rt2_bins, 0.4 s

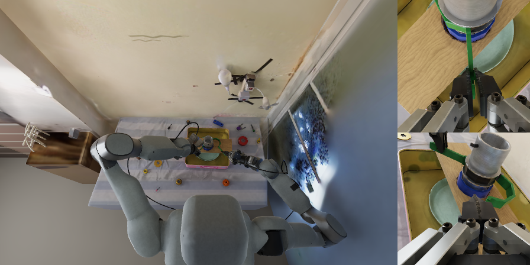R 444 -103 161, 49 73 -47, 87 -41 28, 0. L 460 45 133, 26 -26 -93, -70 -72 0, 5. Camera 36 25 1293, 43 1 -90, 0 -100 -1

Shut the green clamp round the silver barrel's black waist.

0 156 117 124 132 186 113 255 128 128 128 128 128 128 255
